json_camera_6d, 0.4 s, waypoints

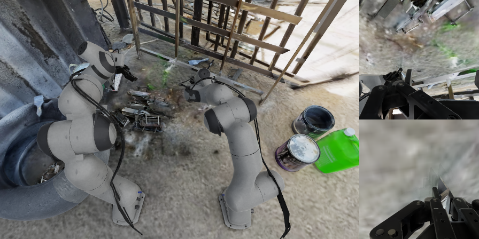R 128 -241 1430, -3 5 100, -85 -52 0, 12. L -277 -263 1136, 41 13 90, -60 -71 38, 88. Camera 1190, -2 -46 -89
{"right": {"position": [0.128, -0.241, 1.430], "rotation": [-0.521, 0.851, -0.063, -0.853, -0.523, -0.001], "gripper": 0.012}, "left": {"position": [-0.277, -0.263, 1.136], "rotation": [-0.686, 0.696, 0.214, -0.599, -0.706, 0.378], "gripper": 0.088}}

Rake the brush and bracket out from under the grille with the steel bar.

{"right": {"position": [0.122, -0.291, 1.463], "rotation": [-0.442, 0.893, -0.087, -0.896, -0.445, -0.018], "gripper": 0.000}, "left": {"position": [-0.276, -0.263, 1.135], "rotation": [-0.688, 0.691, 0.222, -0.592, -0.711, 0.379], "gripper": 0.088}}
